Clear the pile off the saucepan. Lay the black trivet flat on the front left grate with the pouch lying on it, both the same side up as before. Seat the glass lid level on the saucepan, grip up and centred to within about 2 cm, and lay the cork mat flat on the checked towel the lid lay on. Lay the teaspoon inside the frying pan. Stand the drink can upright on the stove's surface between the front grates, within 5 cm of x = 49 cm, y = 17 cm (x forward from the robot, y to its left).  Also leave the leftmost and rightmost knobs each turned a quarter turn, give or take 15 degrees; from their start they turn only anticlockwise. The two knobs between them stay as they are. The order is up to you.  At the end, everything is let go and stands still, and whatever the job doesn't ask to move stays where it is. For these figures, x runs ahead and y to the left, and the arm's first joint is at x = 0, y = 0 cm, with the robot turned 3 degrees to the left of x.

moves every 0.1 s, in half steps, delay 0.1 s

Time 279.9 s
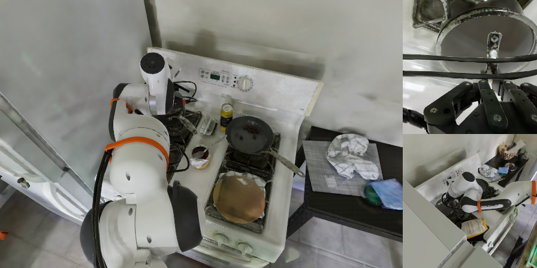C552 R460662433493583556401499489016e474605279

R503510498502500499520
R503488490500500500511
R505466482
R528444456493516505500
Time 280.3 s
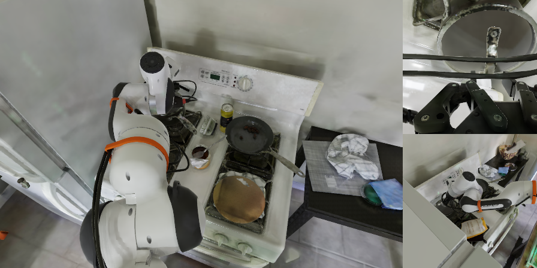C552 R460660433492582557401499488045e474604278

R551432427487532509500
R585458396477554516495
R609488374469572522495
R626518359466582524494
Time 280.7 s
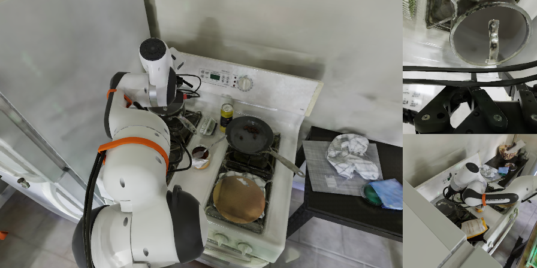C552 R467649427496584555400493503042e476598273

R630532354464588525500
R629538353464588525495
R626536352465590527500
R625536355464590528495
